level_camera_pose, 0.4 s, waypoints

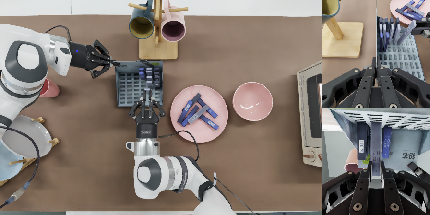R -48 750 140, 0 10 100, -100 6 0, 17. L -160 724 243, 77 63 2, 2 0 -100, 3. Camera 854, 0 99 12, 100 0 0
R488687285500510600400506500017 L460681311577563502502500400003

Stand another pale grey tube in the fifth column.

R489689284499510600400502498000 L459682311577564500501499400000
